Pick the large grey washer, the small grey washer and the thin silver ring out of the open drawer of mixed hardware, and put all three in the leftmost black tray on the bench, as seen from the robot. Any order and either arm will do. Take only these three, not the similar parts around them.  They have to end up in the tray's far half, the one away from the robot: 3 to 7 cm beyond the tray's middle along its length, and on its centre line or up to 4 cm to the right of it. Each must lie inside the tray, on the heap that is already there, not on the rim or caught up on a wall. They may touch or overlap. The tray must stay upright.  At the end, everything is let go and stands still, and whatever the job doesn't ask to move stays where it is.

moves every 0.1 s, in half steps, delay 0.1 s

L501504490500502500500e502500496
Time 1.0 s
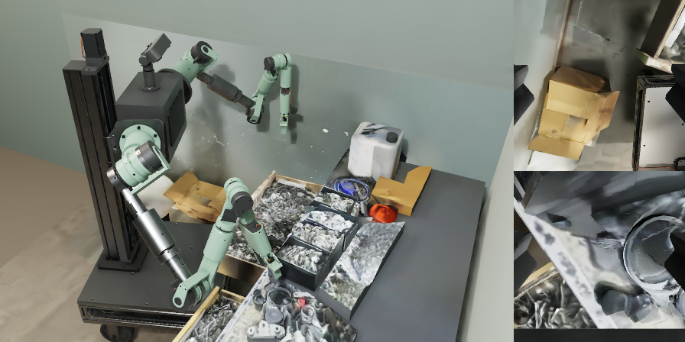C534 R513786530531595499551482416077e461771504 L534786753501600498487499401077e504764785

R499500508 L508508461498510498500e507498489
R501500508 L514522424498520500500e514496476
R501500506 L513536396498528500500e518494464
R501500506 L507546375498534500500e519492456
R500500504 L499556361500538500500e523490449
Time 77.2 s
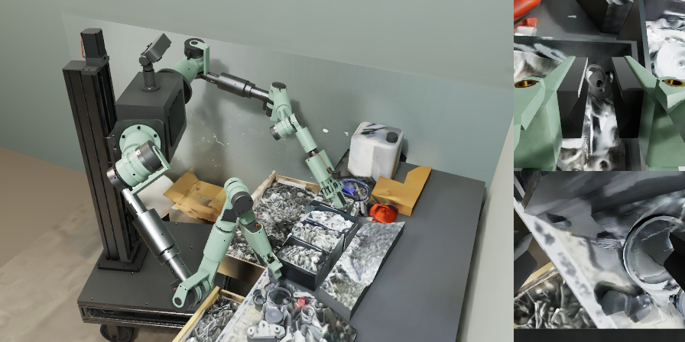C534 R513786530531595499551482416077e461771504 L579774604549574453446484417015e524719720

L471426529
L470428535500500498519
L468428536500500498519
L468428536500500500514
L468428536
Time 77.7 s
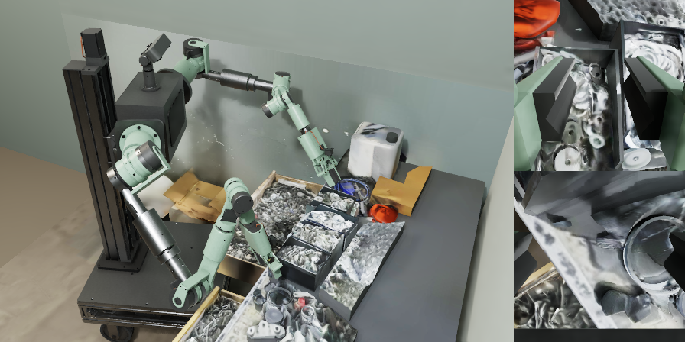C534 R513786530531595499551482416077e461771504 L571755612549574454446484417032e528710727

L482458520
L498488502
hold
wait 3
L496500500498498502500e500506500
L485508506497492506500e497520494
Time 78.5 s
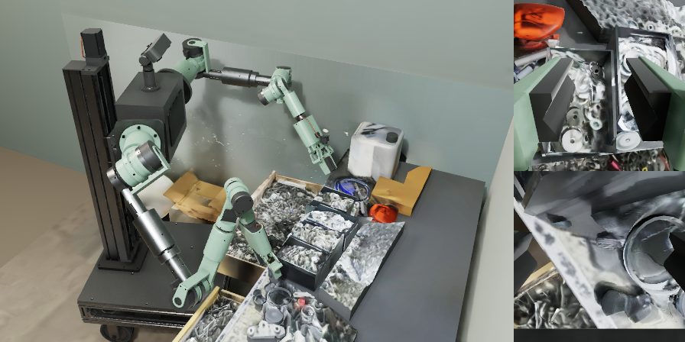C534 R513786530531595499551482416077e461771504 L567747616549574453447483417033e528707729

L471520511496482515500e493538487
L460526518492474521500e488556479
L453532529491466527500e483570476
L450540542489458531500e477582472
L447544552488450536500e469590471
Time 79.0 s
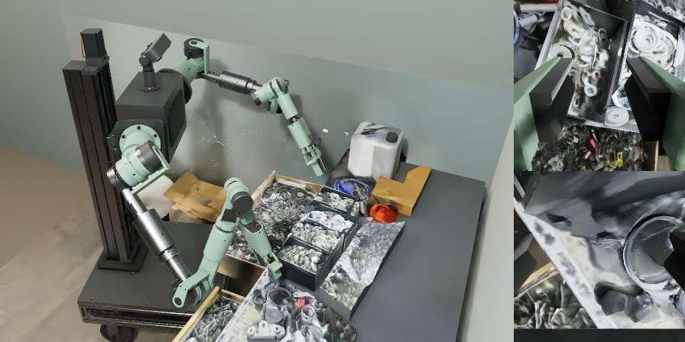C534 R513786530531595499551482416077e461771504 L558753622546579460474469408033e525719725

L447550566490444539500e460594468
L444556576492440541500e452596469
L443562587492438541500e447594473
L441564591496438541500e445588478
L439562589500442540500e443576476
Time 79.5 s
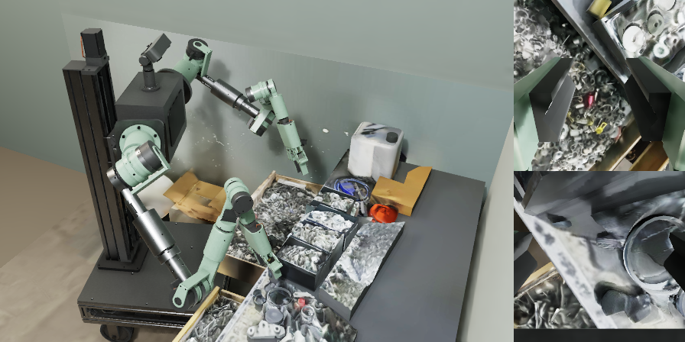C534 R513786530531595499551482416077e461771504 L544767643533591476540463416033e514743718

L440558581502448536500e446566480
L445550572503456532500e452554485
L456536555505468524500e464538488
L473522529503482514500e479520492
L491508509500494504500e492508497
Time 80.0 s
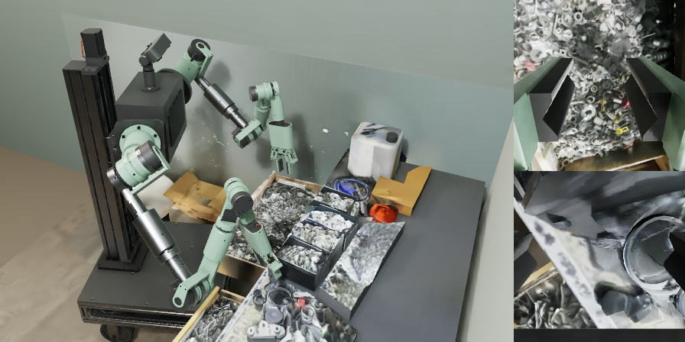C534 R513786530531595499551482416077e461771504 L530780662513598488579482441033e502758714

hold
hold
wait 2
L506516499500500502500e494508501
L526558503501498508500e476528505
L544612515503494512500e456548507
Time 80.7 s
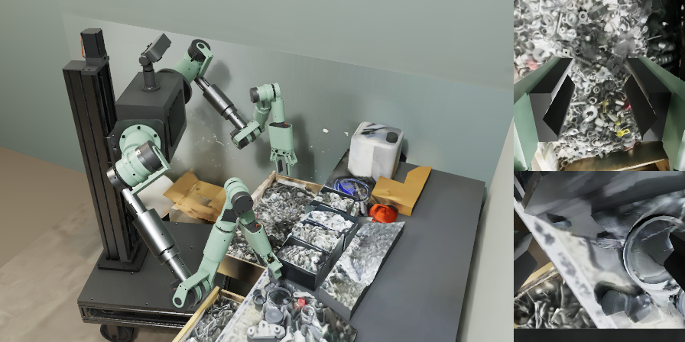C534 R513786530531595499551482416077e461771504 L532786663510599489580485442033e498762714

L546654537509494513500e443562510
L532674559516498514500e439560511
L513658565517502512500e445550510
L501602546513504507500e462530506
L498540518e484512502
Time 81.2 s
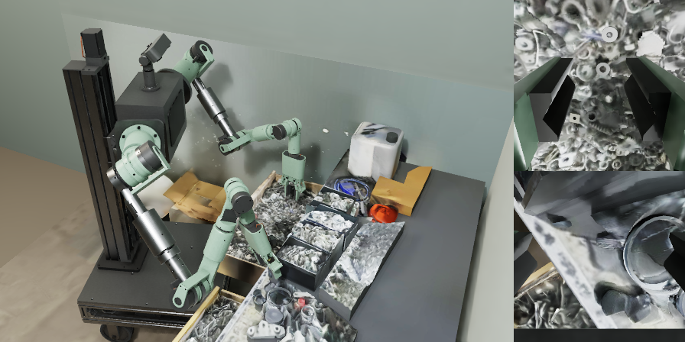C534 R513786530531595499551482416077e461771504 L539822675500600500581500441033e487774716

L500506502
L500500500
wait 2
L499518488498500498500e492506505
L492560465494500497500e477520512
L480590448489500495500e464530518
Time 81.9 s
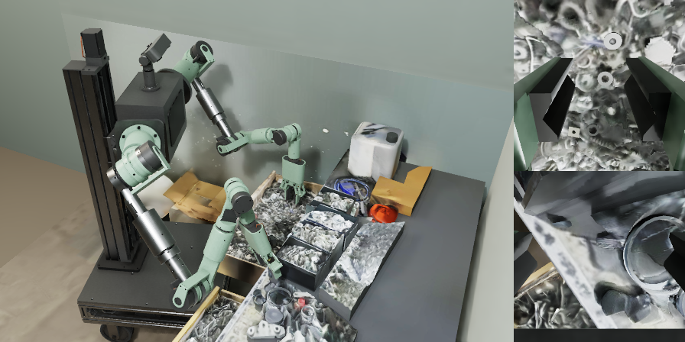C534 R513786530531595499551482416077e461771504 L539830672502600498581498441033e483776717

L477574458492500497500e467526516
L488532485e485510506
L498506498
hold
hold
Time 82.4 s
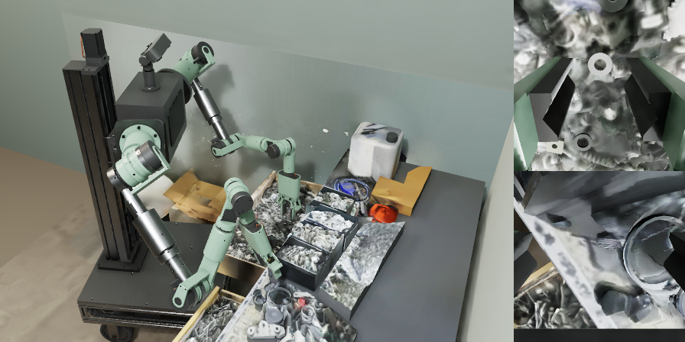C534 R513786530531595499551482416077e461771504 L536840667502600495581495441033e479780719

hold
L500500498500500498476
L500502498500500498476
L498504498500500500484e518498522
L498504496e525496527
L500504500500502500505
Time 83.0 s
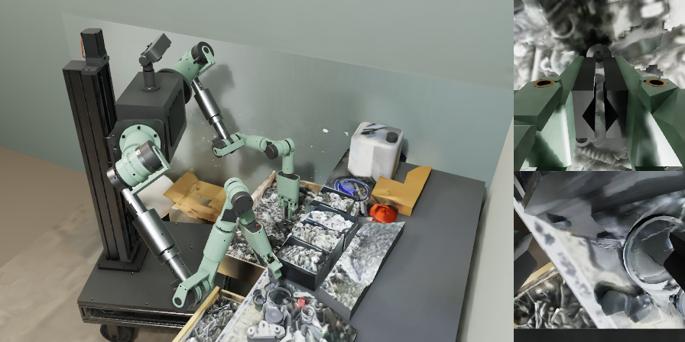C534 R513786530531595499551482416077e461771504 L535841666503600495581495441006e481780722

L500504500
L502506500
L500506500e525494529
L500504500e532492537
L502506504
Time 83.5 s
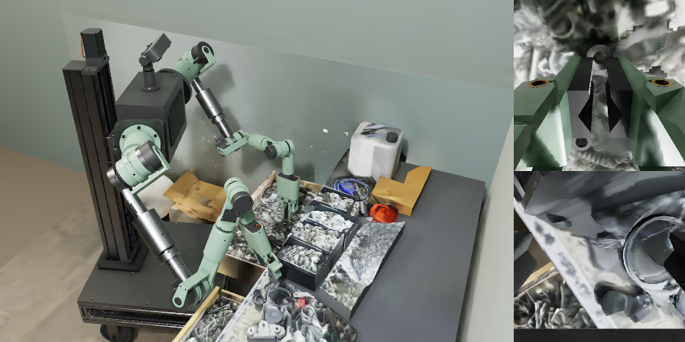C534 R513786530531595499551482416077e461771504 L535842666502600494581495441008e484779726

L500504500
L500504500e518494520
L500506498e525490526
L502504502
L500502500
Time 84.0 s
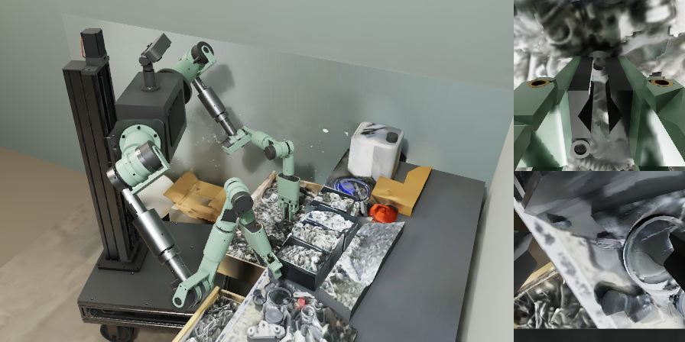C534 R513786530531595499551482416077e461771504 L536843666503600494580495441008e489777731

L500504500
Le520490520
L500504500e525488524
L502506502
L498504500
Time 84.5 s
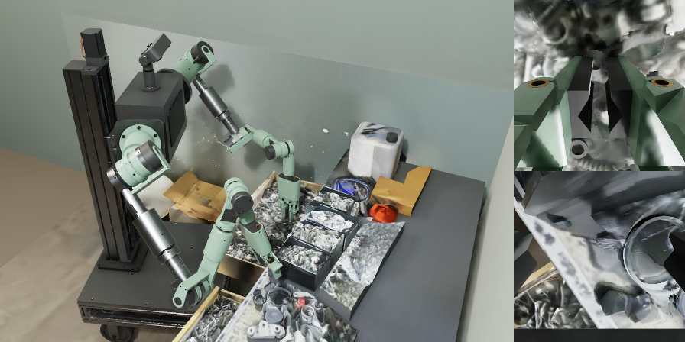C534 R513786530531595499551482416077e461771504 L536843666503600494580494441008e492776733

L500500500
hold
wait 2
L498504500
L498504500
hold
